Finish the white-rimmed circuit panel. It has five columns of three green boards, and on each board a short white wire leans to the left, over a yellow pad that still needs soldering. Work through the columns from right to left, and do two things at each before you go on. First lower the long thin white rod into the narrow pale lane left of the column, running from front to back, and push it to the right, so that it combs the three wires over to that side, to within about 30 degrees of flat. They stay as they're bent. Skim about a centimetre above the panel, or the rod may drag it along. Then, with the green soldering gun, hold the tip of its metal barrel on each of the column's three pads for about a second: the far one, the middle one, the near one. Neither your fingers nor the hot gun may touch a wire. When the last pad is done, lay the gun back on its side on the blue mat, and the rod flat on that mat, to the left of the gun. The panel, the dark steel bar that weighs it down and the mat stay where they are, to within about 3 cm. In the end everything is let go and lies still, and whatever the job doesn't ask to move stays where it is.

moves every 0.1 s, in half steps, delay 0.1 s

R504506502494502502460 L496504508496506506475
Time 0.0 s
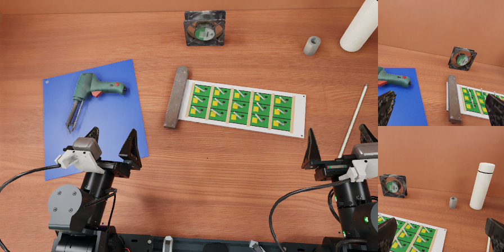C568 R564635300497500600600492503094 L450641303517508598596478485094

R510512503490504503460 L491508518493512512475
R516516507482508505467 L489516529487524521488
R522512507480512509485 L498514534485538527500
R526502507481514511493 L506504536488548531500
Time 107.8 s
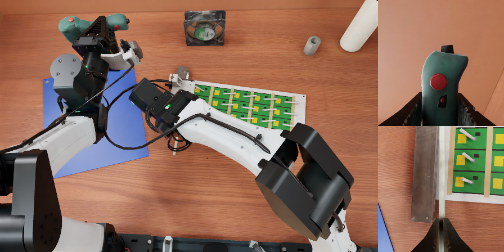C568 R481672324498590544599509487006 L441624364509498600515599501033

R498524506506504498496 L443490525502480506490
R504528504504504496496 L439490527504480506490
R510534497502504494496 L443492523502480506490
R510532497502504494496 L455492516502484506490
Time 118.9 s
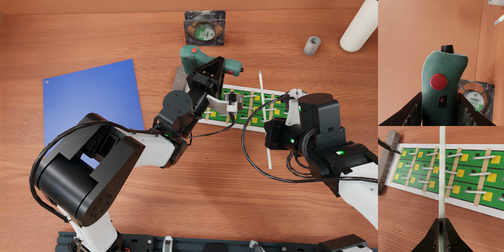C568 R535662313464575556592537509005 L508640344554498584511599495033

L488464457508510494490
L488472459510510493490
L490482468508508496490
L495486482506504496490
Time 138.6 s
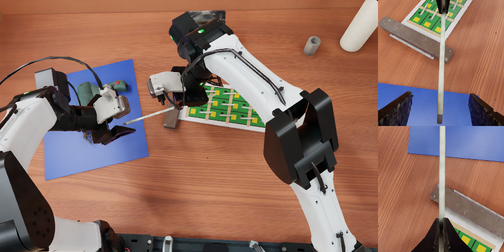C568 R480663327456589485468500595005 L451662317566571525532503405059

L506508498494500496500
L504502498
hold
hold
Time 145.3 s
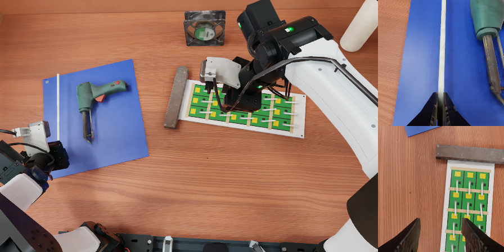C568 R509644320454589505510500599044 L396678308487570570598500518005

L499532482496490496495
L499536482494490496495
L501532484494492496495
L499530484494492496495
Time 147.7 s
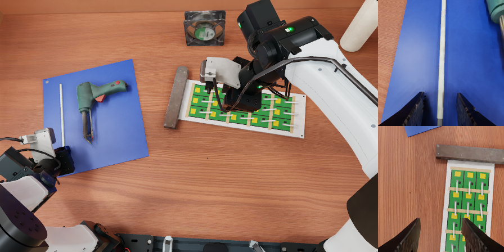C568 R509644320454589505510500599044 L396685305485572568597499523033

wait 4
L490470507504502504500
L483440511506502508500
L482416509509502510500
L479398511511502513500
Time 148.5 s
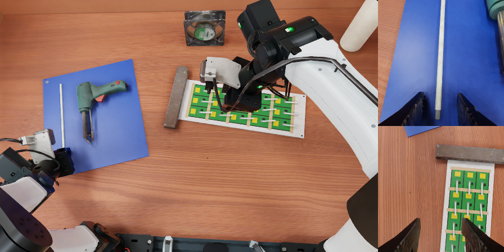C568 R509644320454589505510500599044 L396683304486573566597497524034

L486398499509504512500
L493400488506504508500
L493390482506506508500
L493378480506508508500
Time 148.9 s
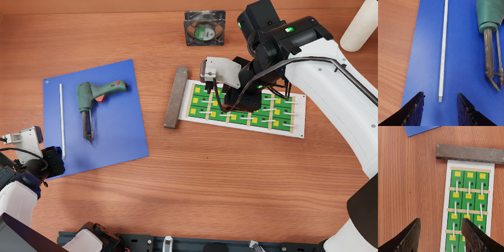C568 R509644320454589505510500599044 L397671300486575565596496526034

L488402495509508512500
L486434509511510515500
L495468512509510510500
L498478508506508508500
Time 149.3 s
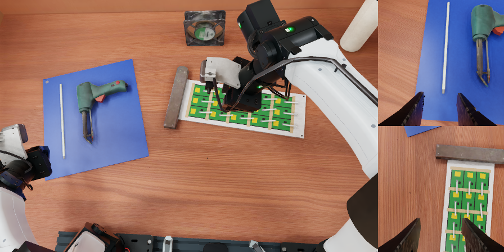C568 R509644320454589505510500599044 L396660297485574566597497526034

L499478510506508506500
L498478508504506506500
L496480508504506506500
L496482506504504506500
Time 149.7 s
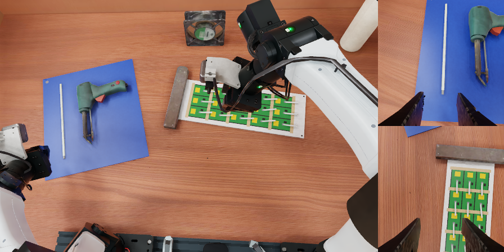C568 R509644320454589505510500599045 L396659298485573567597498524034

L498490504
L498494502
hold
hold
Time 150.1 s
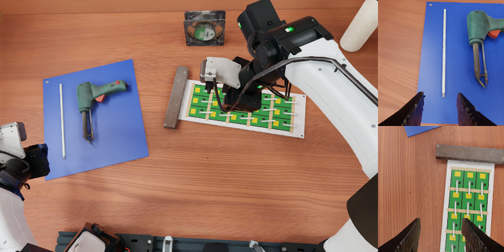C568 R509644320454589505510500599045 L396658298485572568598499522034

hold
hold
hold
hold
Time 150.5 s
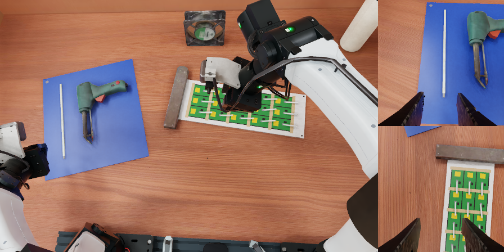C568 R509644320454589505510500599045 L396658298485571568598499522034

hold
hold
hold
hold
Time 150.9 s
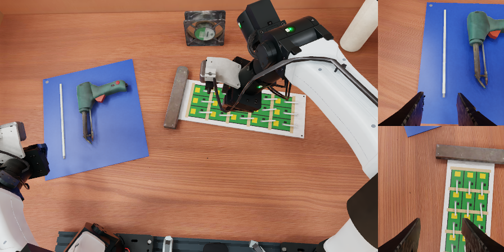C568 R509644320454589505510500599045 L396658298485571568598499522034

hold
hold
hold
hold
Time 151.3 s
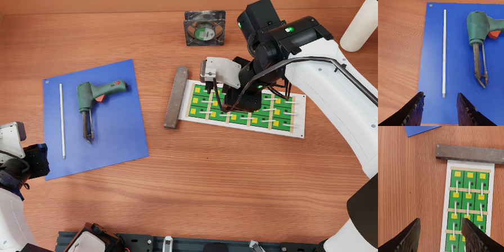C568 R509644320454589505510500599045 L396658298485571568598499522034

done
